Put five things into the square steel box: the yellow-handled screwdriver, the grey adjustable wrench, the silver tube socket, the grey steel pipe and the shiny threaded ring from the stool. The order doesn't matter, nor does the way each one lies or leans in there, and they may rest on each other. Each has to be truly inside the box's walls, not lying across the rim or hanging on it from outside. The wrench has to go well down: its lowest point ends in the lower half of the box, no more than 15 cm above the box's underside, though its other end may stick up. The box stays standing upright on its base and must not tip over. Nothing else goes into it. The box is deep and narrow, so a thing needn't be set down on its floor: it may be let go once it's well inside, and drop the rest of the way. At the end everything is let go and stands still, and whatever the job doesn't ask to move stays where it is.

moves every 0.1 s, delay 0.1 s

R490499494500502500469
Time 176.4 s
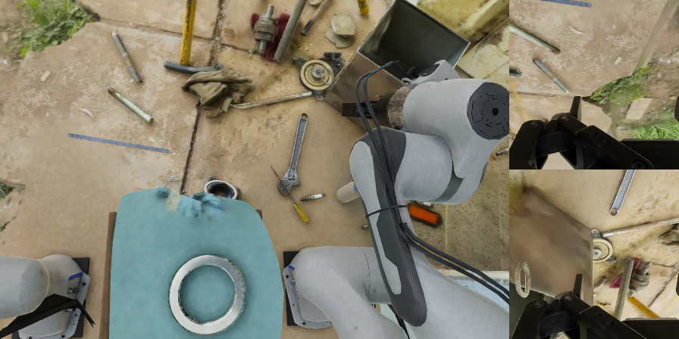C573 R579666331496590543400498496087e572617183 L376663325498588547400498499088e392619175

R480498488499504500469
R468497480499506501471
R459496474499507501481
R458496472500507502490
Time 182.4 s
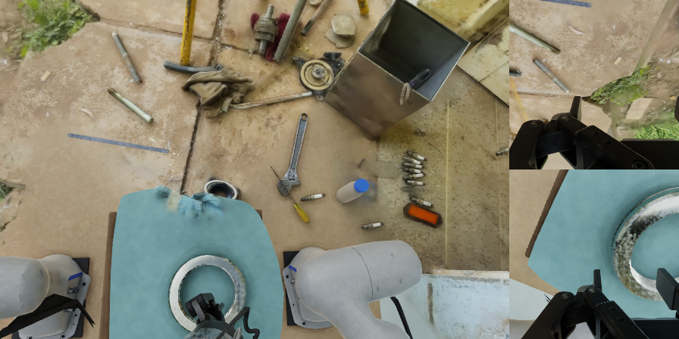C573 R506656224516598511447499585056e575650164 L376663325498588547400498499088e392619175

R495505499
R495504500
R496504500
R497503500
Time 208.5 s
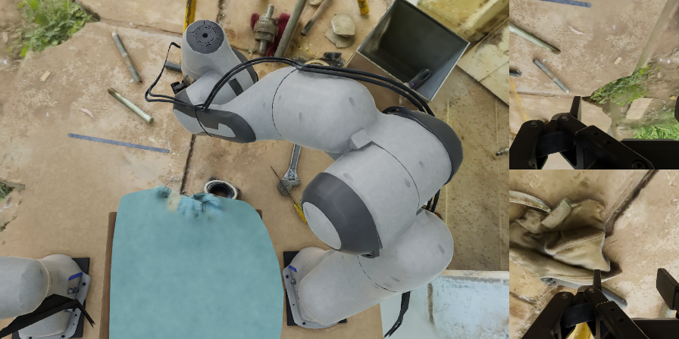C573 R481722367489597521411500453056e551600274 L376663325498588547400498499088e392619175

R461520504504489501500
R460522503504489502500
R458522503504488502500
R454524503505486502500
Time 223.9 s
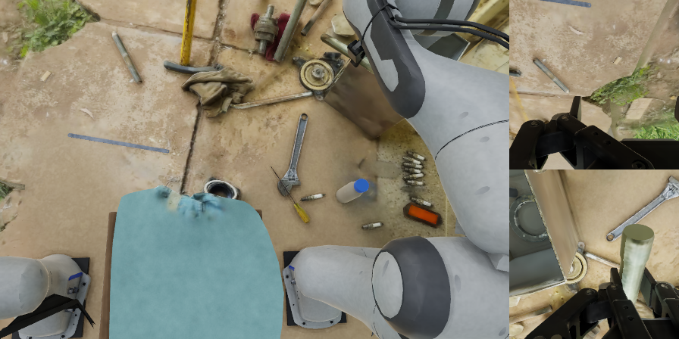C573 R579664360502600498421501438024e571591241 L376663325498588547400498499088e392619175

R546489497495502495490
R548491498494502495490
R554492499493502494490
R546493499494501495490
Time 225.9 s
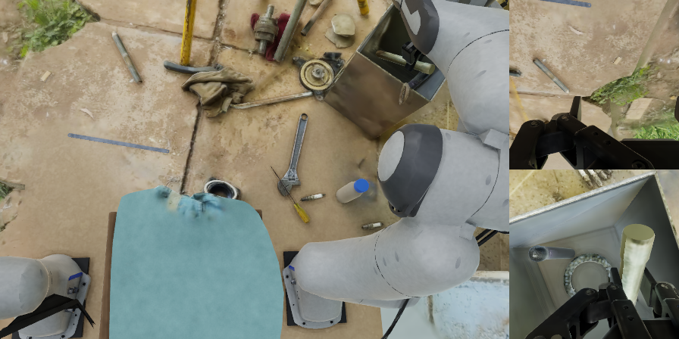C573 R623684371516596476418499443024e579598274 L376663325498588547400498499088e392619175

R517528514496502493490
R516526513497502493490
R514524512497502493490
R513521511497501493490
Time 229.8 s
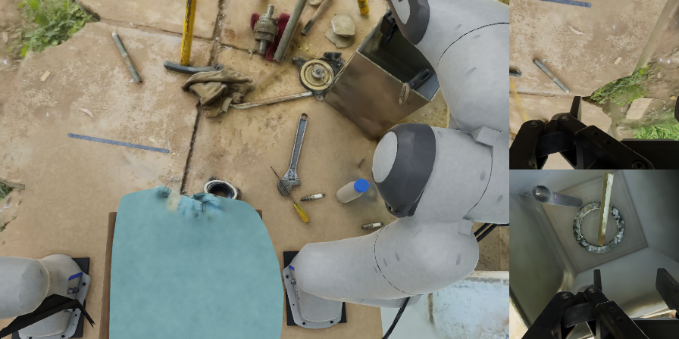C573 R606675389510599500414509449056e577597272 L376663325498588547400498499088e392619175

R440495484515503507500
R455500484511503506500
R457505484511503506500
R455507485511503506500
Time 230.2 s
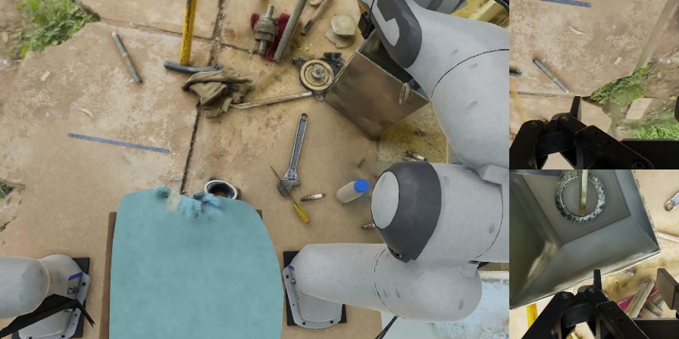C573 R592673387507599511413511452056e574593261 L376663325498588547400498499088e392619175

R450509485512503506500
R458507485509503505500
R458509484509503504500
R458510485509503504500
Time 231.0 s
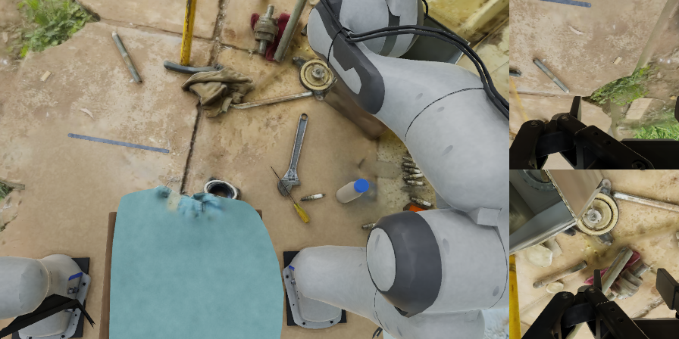C573 R568678385503596529411515458056e570591249 L376663325498588547400498499088e392619175

R458516488508503503500
R467513488506503503500
R467514488506503502500
R467514490507503501500
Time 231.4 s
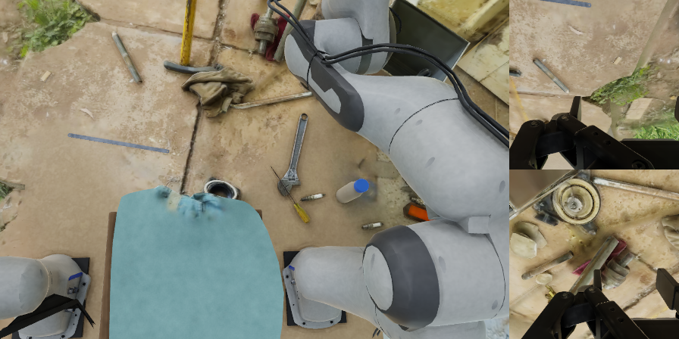C573 R556682383500594535409515460056e568591246 L376663325498588547400498499088e392619175

R463516491507503501500
R470514491505502501500
R470515492505502501500
R469516495505503501500
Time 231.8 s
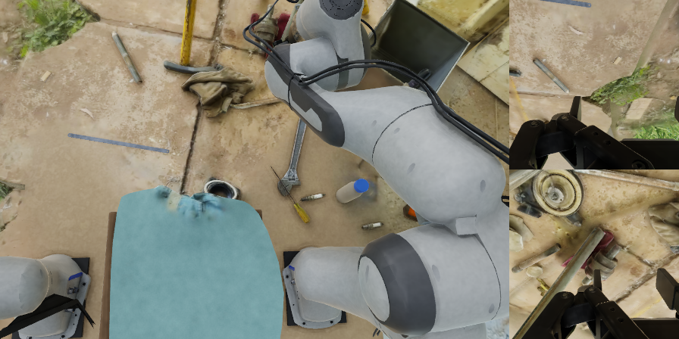C573 R544686382500591540409516463056e567591246 L376663325498588547400498499088e392619175

R464519497506503501500
R471518497504502501500
R470519499504502501500
R470520502504502501500
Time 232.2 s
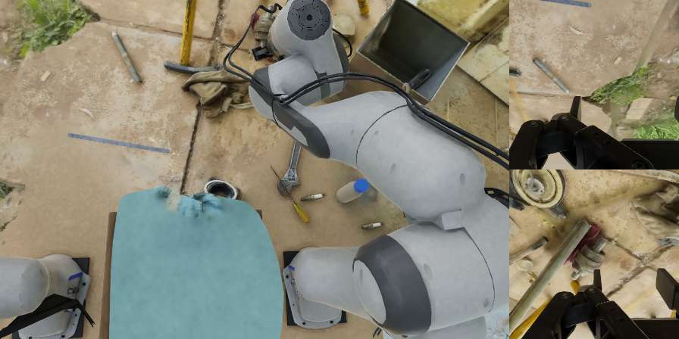C573 R533690381500589545408518465056e565592248 L376663325498588547400498499088e392619175

R466522504504502502500
R474519503503502502500
R474519505503502502500
R473518508503502502500
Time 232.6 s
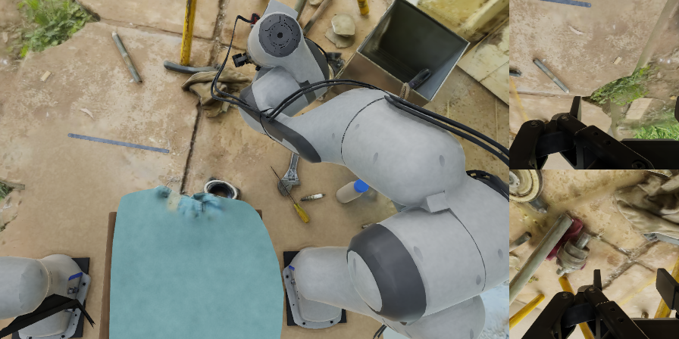C573 R522696381499587549408518466056e564592252 L376663325498588547400498499088e392619175

R467519511504502502500
R473515511502502502500
R471516513502502502500
R469517515502502502500
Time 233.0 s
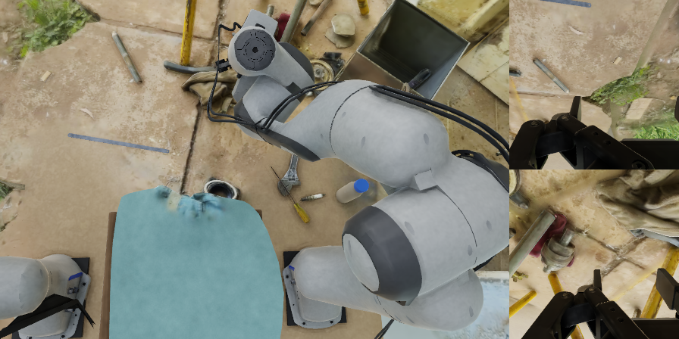C573 R512701381499586552407518467056e563593259 L376663325498588547400498499088e392619175

R465520516502502502500
R472517514
R470518514501501502500
R468519516
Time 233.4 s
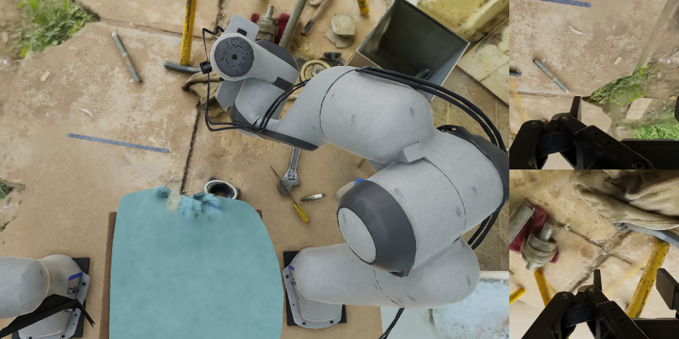C573 R502706383496584554407517467056e562596267 L376663325498588547400498499088e392619175

R464521516501501501500
R472518515
R472519517500502501500
R472520519500502500500
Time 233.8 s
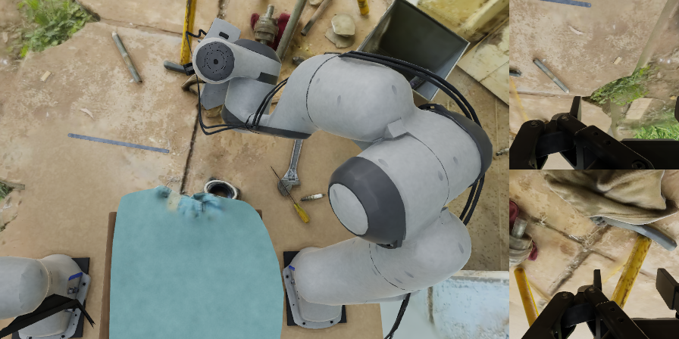C573 R490711385493584554407514466056e560599276 L376663325498588547400498499088e392619175

R468522520501501500500
R475519518
R474521519500501500500
R473521521500501500500
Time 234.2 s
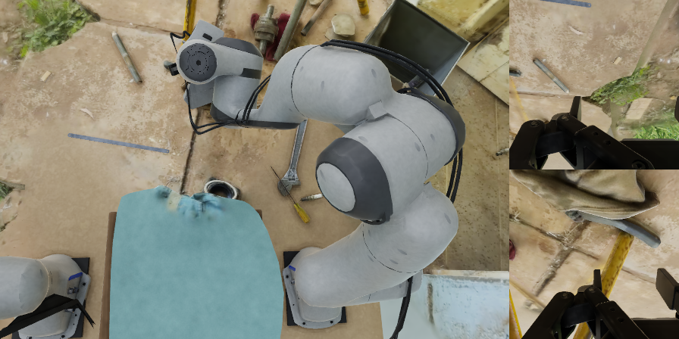C573 R480716387490583554407512464056e557604284 L376663325498588547400498499088e392619175

R469523523501500500500
R476520520
R474522521500501500500
R473522522500500500500
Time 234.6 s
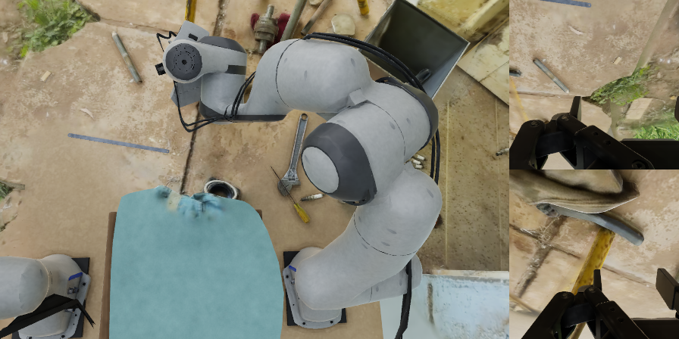C573 R470721390487583554408510462056e554610292 L376663325498588547400498499088e392619175

R469523524
R476520521501500499500
R474522521500500499500
R472523522500499500500
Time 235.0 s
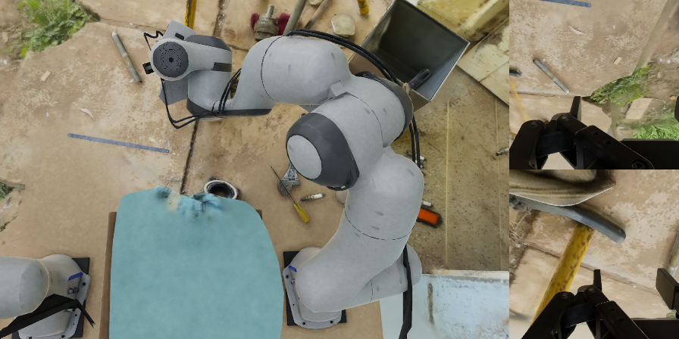C573 R460726393484583553408507460056e549617298 L376663325498588547400498499088e392619175

R468525525
R475522522500499499500
R473524522500498499500
R472525523500497499500
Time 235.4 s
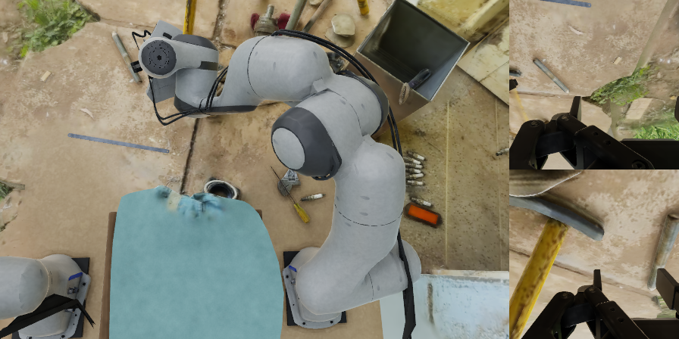C573 R450732396480583552409503459056e545625303 L376663325498588547400498499088e392619175

R468526525500497499500
R474522521
R473523520499498499500
R474522519
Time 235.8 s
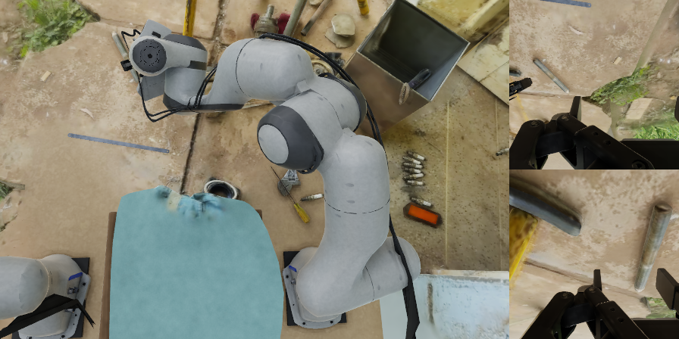C573 R440737400476583551410502456056e540635308 L376663325498588547400498499088e392619175

R475521518498498499500
R477520515498499499500
R482518513497499498500
R486516511497499498500
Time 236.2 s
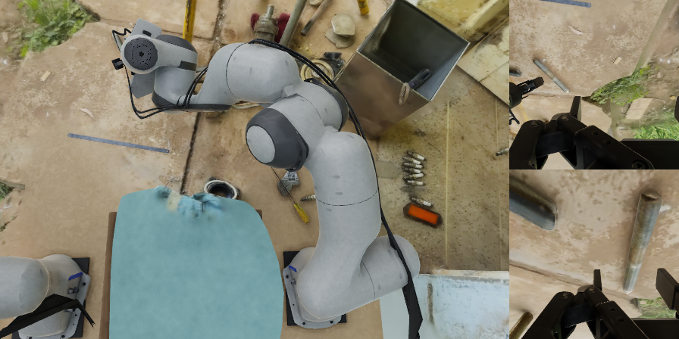C573 R432741404474582551411500454056e536644310 L376663325498588547400498499088e392619175

R489514509498499498500
R492513508
R493512506498500498500
R494512505497500498500
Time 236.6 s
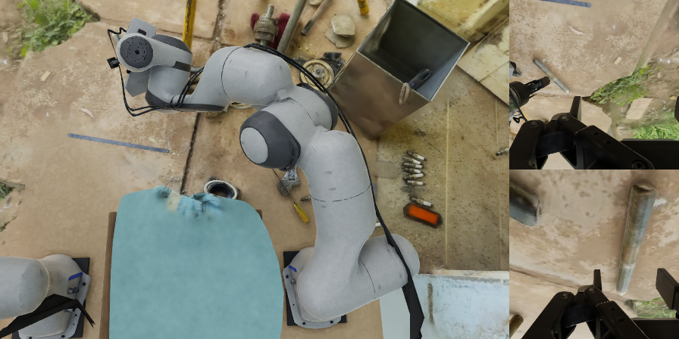C573 R428743406472582550412499453056e534650311 L376663325498588547400498499088e392619175

R494511505497500497500
R494511505497500497500
R497510503498500497500
R499510502498500497500
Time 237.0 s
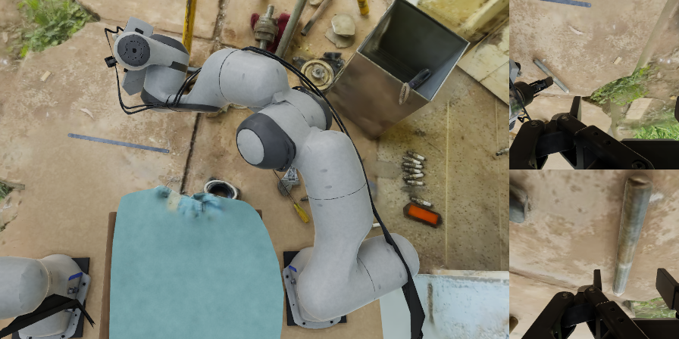C573 R426744407471582549412498452056e532653311 L376663325498588547400498499088e392619175

R501509501498500497500
R503507501498500497500
R503507500498500497500
R503506499498500497500
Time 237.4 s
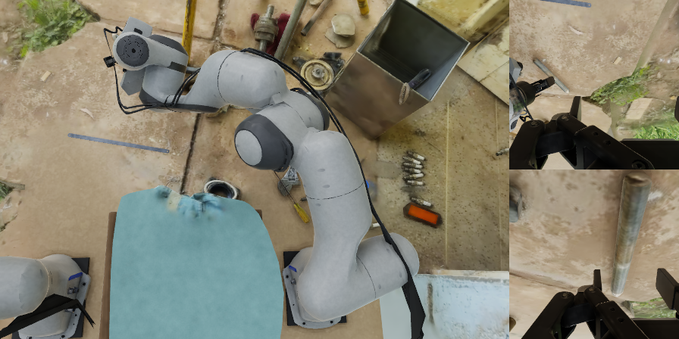C573 R425745408471582549412498452056e532655311 L376663325498588547400498499088e392619175

R503506499498500497500
R502504500
R501502500
hold
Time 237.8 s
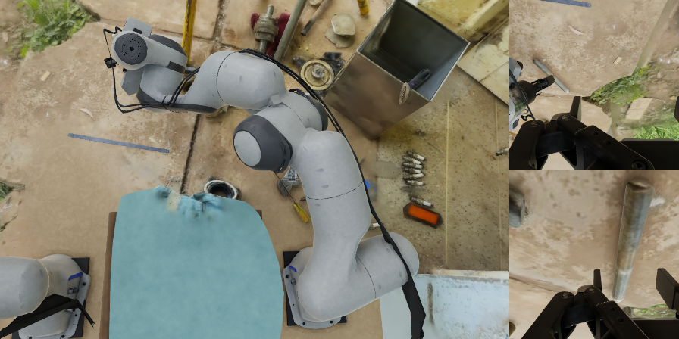C573 R425747407473584548412499452056e531655311 L376663325498588547400498499088e392619175

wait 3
R499507502
R496515504
R495520504
R495523503
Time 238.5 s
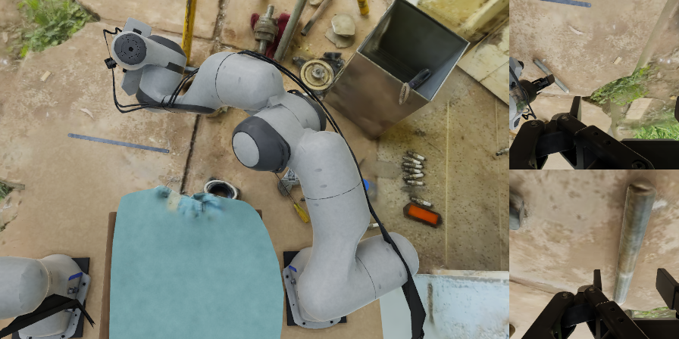C573 R425749408474584548412500452056e530657311 L376663325498588547400498499088e392619175

R496521503
R497517503
R497511503
R497506503
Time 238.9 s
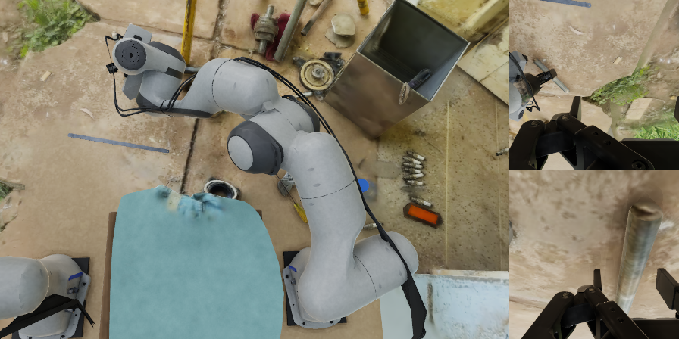C573 R425755407475584547412500453056e529662311 L376663325498588547400498499088e392619175

R497503503501499501489
R498501503501498501489
R498500502501499501486
R499501501501499501494
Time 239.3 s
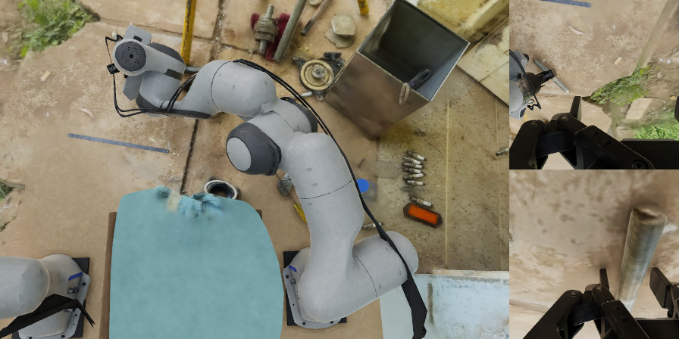C573 R424756408475584547412501452044e528664311 L376663325498588547400498499088e392619175

R499500500501499502491
hold
R499501500500499501463
R500501500500500501466
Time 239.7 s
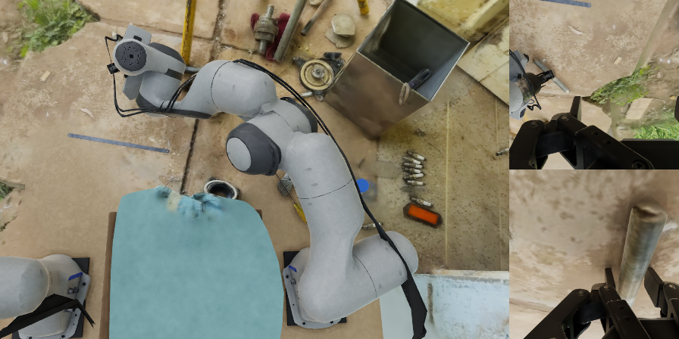C573 R424756408474584548412500452033e528664311 L376663325498588547400498499088e392619175

R500501500500500501469
R501502500500500501478
R501502500500500500479
R501502499500500500479
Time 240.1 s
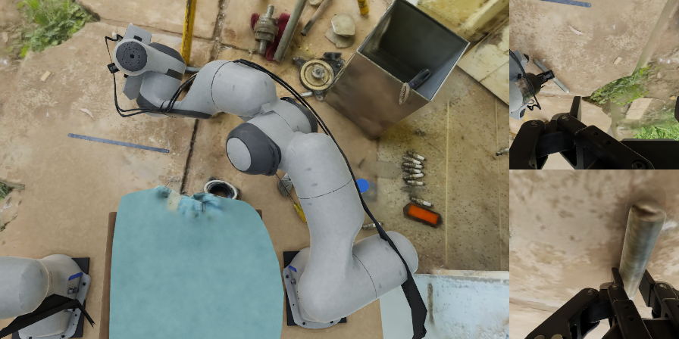C573 R424756408473584548413500451022e528664311 L376663325498588547400498499088e392619175

R501502499
R501502499
R501502499
R501502499
R501493499
R501485499
R501471499
R501457499
R504445498
R508439495
R521443488497502497490
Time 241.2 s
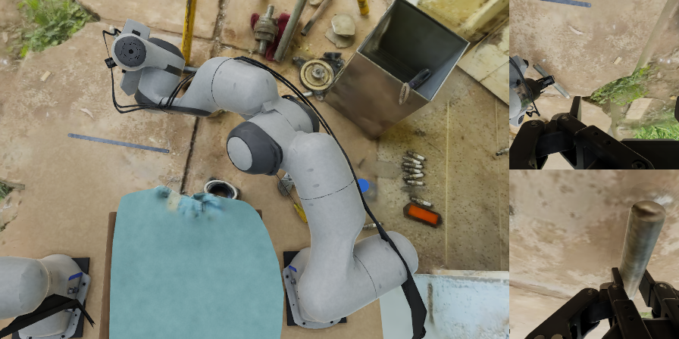C573 R423749410472582549412499452022e529660311 L376663325498588547400498499088e392619175

R532449482496503496490
R538457478496503495490
R540463476496504495490
R536469476496504495490
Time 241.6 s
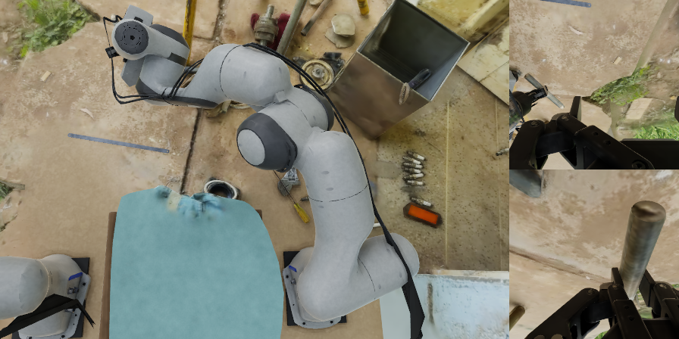C573 R429737410474583549412500453022e533649311 L376663325498588547400498499088e392619175

R529474477496504496490
R520479479497503497490
R512482482497502498490
R507484485498502498490
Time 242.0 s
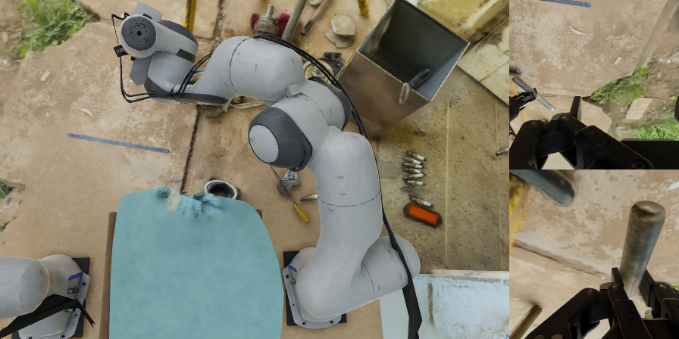C573 R436734408477584548411501455022e537641310 L376663325498588547400498499088e392619175

R505485487
R504485489
R504484490
R503485492
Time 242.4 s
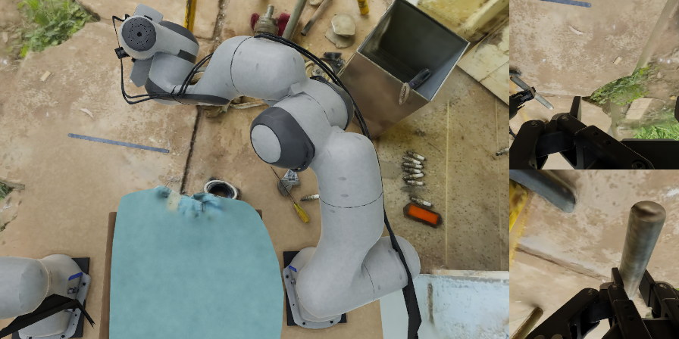C573 R437733406478585548410501456022e538639309 L376663325498588547400498499088e392619175

R503488494
R503494496
R502500499
R500503501
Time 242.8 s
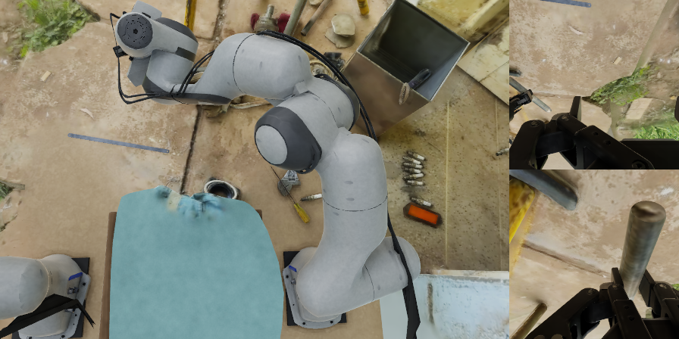C573 R438729404479585548410502457022e539635308 L376663325498588547400498499088e392619175

R499504502
R497502502
R497501502
R496501502
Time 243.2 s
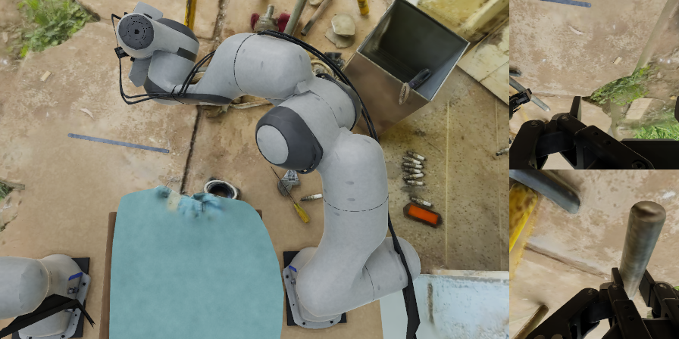C573 R439729404480586547410503457022e540635308 L376663325498588547400498499088e392619175

R496501502
R496501502
R496501502
R496501503
R496501503
R497500503
R497500503
R497499502
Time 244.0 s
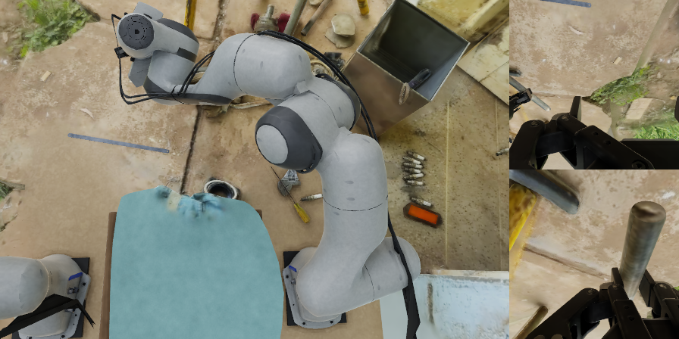C573 R438730404480586547410502457022e539636308 L376663325498588547400498499088e392619175

R498499501
hold
hold
hold
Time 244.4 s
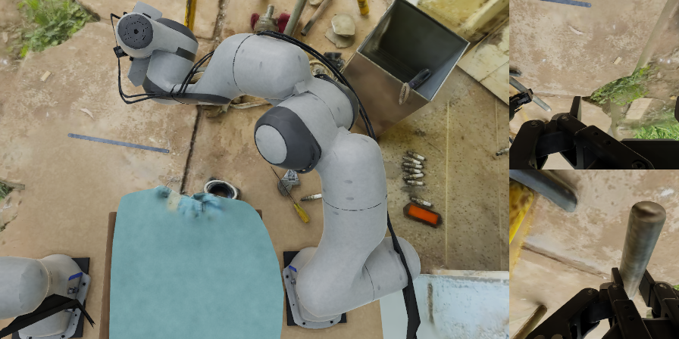C573 R438730405479586547410502457022e539636308 L376663325498588547400498499088e392619175

hold
R510494497
R519488494499501499490
R536477487498503497490
R552467480498504496490
R566458471497505494490
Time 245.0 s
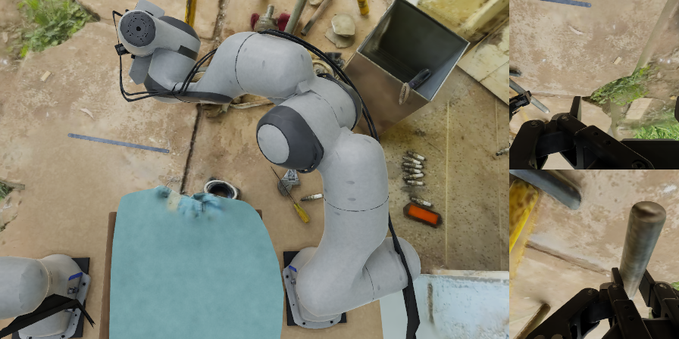C573 R440727405479585548409501458022e541634307 L376663325498588547400498499088e392619175

R557466471497504494490
R562466466497504493490
R567467463496505492490
R574464460495506491490
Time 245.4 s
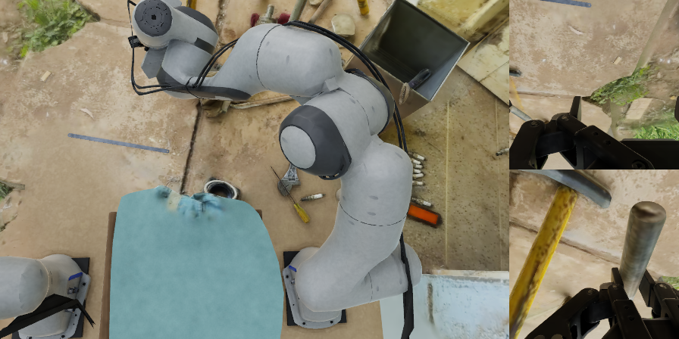C573 R453716403482586547407501463022e549622302 L376663325498588547400498499088e392619175

R562472466496504492490
R565470466497504491490
R568470464496505491490
R569471465496505491490
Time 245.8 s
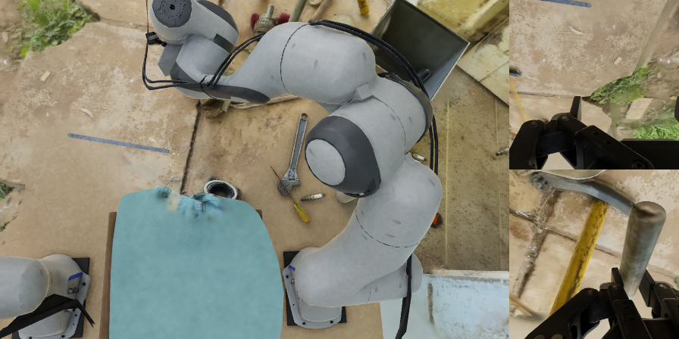C573 R467707398487588545406503467022e556611293 L376663325498588547400498499088e392619175

R568471467497505492490
R564472468497505492490
R550481471498504492490
R548482472497503492490
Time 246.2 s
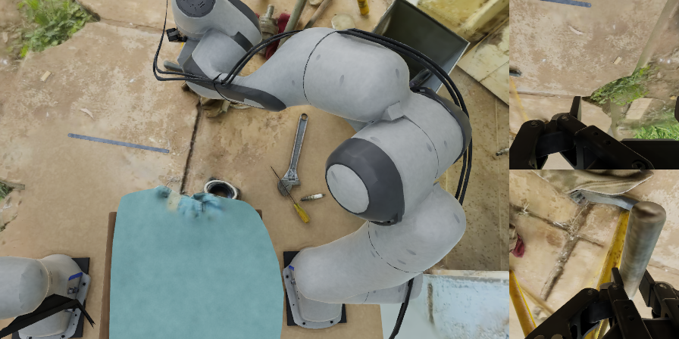C573 R483698394492590543404505472022e561602282 L376663325498588547400498499088e392619175

R549483472497503493490
R553480473497504493490
R547483477498503493490
R548483476498503493490
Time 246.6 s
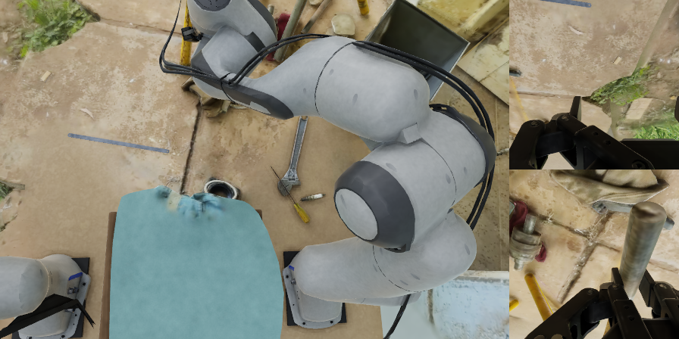C573 R495692391496591542404508475022e562597272 L376663325498588547400498499088e392619175

R549482475497504493490
R554481475497504493490
R546484478498503494490
R548483478498504494490
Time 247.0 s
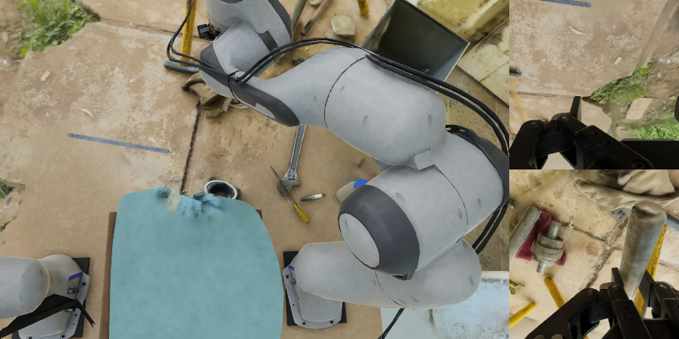C573 R503687388499592540403509477022e562595265 L376663325498588547400498499088e392619175

R550483477497504494490
R555481476496504493490
R547485479497503494490
R548484478497503494490
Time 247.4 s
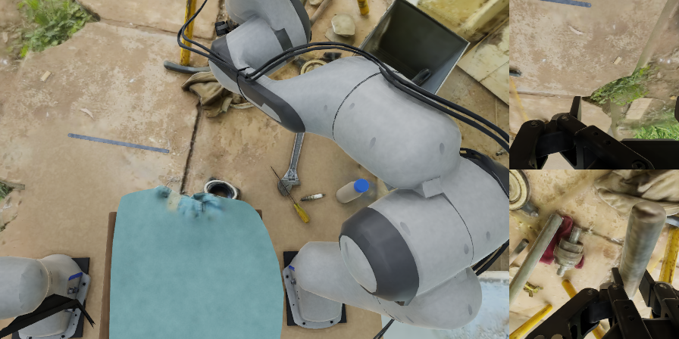C573 R514682386502592538403511480022e562593257 L376663325498588547400498499088e392619175

R548485477497504495490
R553483476496504495490
R545486479497503495490
R546485478497503495490
